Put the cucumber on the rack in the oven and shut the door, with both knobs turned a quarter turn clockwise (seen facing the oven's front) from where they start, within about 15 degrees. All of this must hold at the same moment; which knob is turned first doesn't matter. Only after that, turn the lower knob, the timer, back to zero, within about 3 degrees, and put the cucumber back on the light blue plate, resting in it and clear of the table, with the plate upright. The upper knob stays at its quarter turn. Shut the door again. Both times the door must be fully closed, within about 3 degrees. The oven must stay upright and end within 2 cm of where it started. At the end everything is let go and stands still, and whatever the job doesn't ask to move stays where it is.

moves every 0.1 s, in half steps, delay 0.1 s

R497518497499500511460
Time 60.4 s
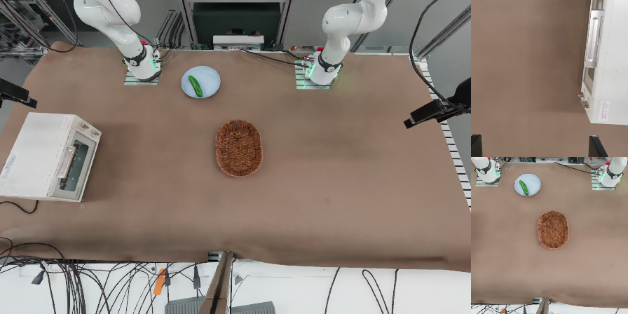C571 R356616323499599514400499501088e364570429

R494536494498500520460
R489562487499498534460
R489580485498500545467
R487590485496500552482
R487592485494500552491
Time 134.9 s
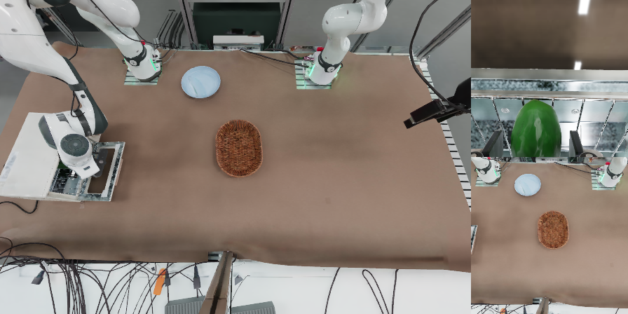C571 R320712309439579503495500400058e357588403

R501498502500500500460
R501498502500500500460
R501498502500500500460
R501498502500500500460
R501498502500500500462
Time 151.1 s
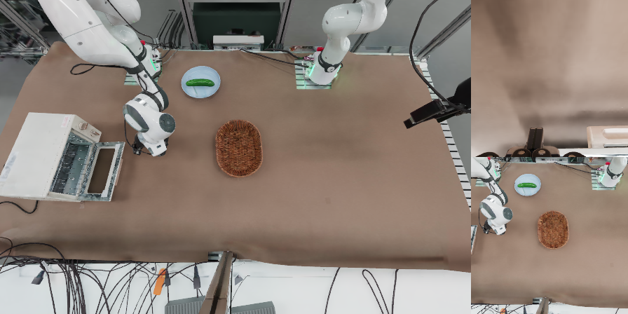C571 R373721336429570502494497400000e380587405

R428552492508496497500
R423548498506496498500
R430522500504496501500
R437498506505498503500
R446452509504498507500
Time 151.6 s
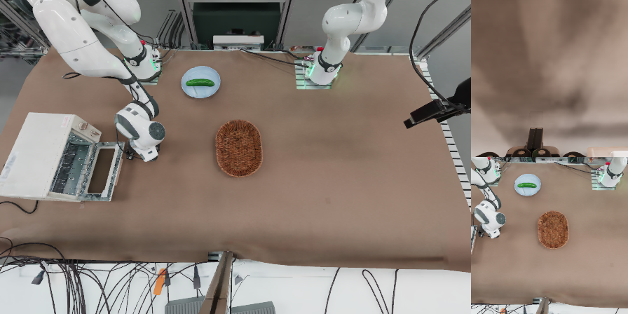C571 R360730333429570503494498400000e376590401

R451414510504498513500
R441378513506496519500
R425348516506496525500
R431370521506498519500
R415372524506498523500
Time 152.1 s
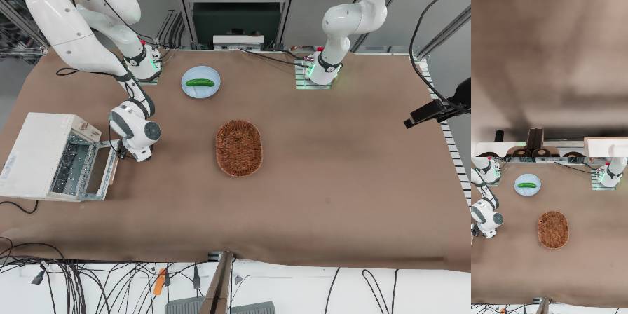C571 R354720332424564503494498400000e376587404

R401376527508498529500
R386384530508498535500
R373390530509498539500
R384412530509500533500
R403432530508500525500
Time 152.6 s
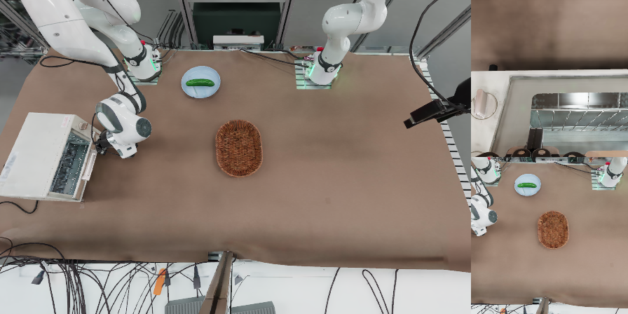C571 R338703332413550503495497400000e374582409

R425450529508500518500
R442458528507500515500
R454464526508500510500
R462468525506500506500
R466472524506500504500
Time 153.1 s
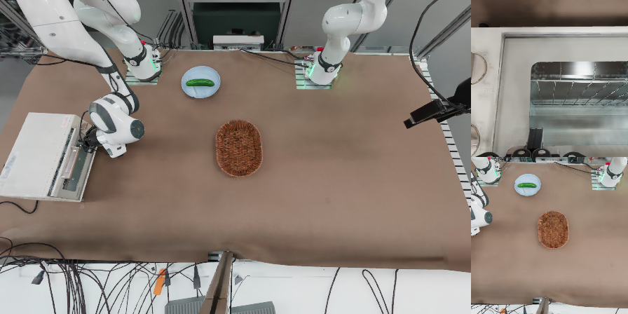C571 R328698333409541504495498400000e373582410

R466472524506500504500
R464474525506500504500
R464474525506500504500
R468476525506500504500
R471476527505500503500
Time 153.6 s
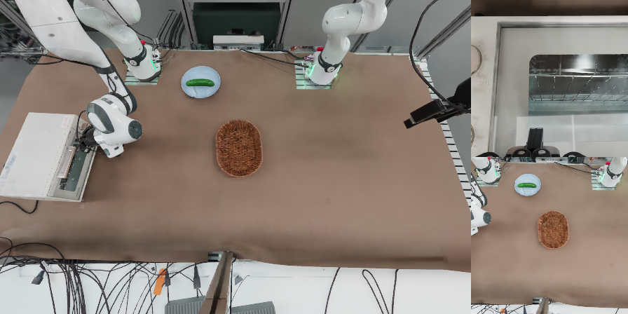C571 R325697333408539503496498400000e372582410

R471476527505500503500
R471476527505502503500
R471476527505502503500
R471476527
R471476527
R471476527505502503500
R470478525505502503500
R472478524505502503500
R472478522505502503500
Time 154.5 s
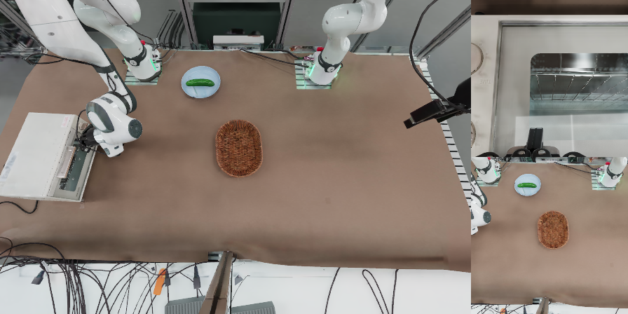C571 R325697333408539503496498400000e372581410

R472478522505502503500
R494464521505502503540
R518450522505502503540
R551430519505502503540
R584418518507502502540
R601424519506502498540
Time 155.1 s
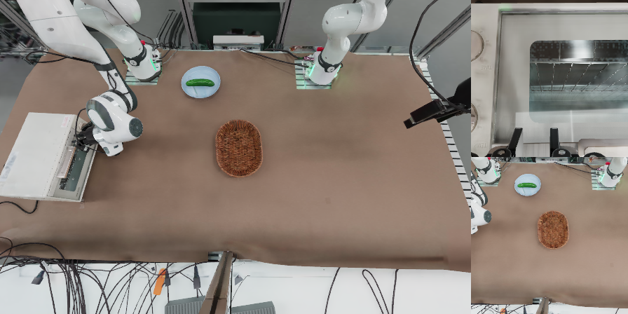C571 R327691333407537502496497400032e373580412

R602432516507504496540
R571454516507504496537
R537476515509506495524
R514492516509506495511
R504498518509508495500
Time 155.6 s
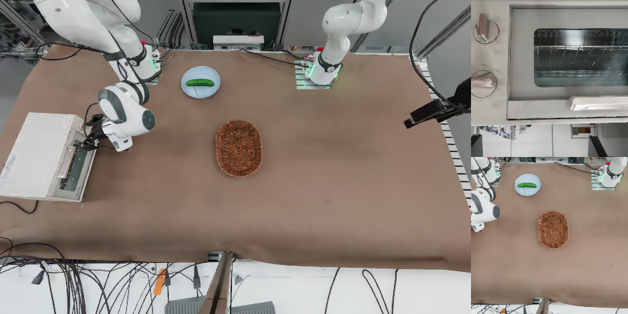C571 R341681333407536500499497400087e377577417

R504500518509508495500
R506500517509508495500
R506498511507506496500
R504498505
hold
